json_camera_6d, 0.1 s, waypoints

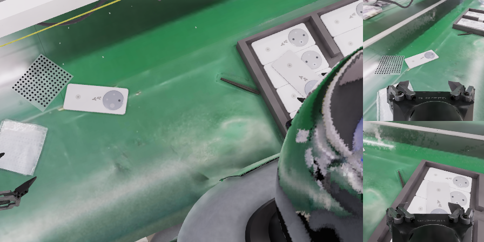R 312 -84 1014, -52 -29 81, 71 -67 22, 88. L -339 93 875, 45 -42 79, 82 54 -18, 88. Camera 1012, 0 -31 -95
{"right": {"position": [0.312, -0.084, 1.014], "rotation": [-0.478, -0.685, -0.550, 0.711, -0.670, 0.216], "gripper": 0.088}, "left": {"position": [-0.339, 0.093, 0.875], "rotation": [0.349, -0.727, -0.591, 0.821, 0.541, -0.181], "gripper": 0.088}}

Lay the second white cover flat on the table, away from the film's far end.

{"right": {"position": [0.223, -0.082, 1.010], "rotation": [-0.495, -0.653, -0.573, 0.667, -0.708, 0.231], "gripper": 0.089}, "left": {"position": [-0.340, 0.093, 0.875], "rotation": [0.352, -0.724, -0.594, 0.818, 0.547, -0.181], "gripper": 0.089}}
